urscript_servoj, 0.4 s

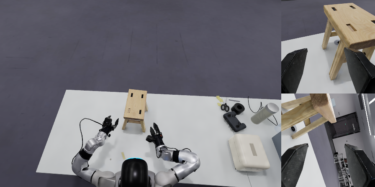R joints -77 -78 98 -47 39 37 -55, 336 -103 221, 95 31 -4, 14 -30 94, 49. L joints -36 67 -7 -26 -94 48 28, 367 148 260, 90 -32 -29, -34 -94 1, 50. Camera -97 -5 1207, 57 -1 -82, 2 -100 3
servoj([-1.3482, -1.3669, 1.7077, -0.8212, 0.6783, 0.6399, -0.9570]) # right
rq_move(109) # right
servoj([-0.6234, 1.1704, -0.1147, -0.4454, -1.6423, 0.8325, 0.4872]) # left
rq_move(106) # left

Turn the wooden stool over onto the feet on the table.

halt
